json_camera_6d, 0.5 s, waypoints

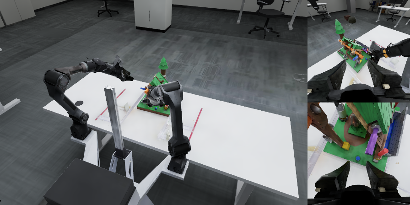R 14 21 1339, 3 38 93, 100 1 -3, 46. L -148 -163 1247, 78 20 59, 39 58 -71, 59. Camera 926, -1 -78 -62
{"right": {"position": [0.014, 0.021, 1.339], "rotation": [0.019, -0.927, 0.375, 0.999, 0.007, -0.034], "gripper": 0.046}, "left": {"position": [-0.148, -0.163, 1.247], "rotation": [0.487, -0.790, -0.372, 0.395, 0.579, -0.713], "gripper": 0.059}}

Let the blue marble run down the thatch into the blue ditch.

{"right": {"position": [0.015, 0.031, 1.376], "rotation": [0.021, -0.932, 0.361, 1.000, 0.014, -0.024], "gripper": 0.044}, "left": {"position": [-0.148, -0.163, 1.247], "rotation": [0.473, -0.802, -0.365, 0.419, 0.569, -0.707], "gripper": 0.060}}
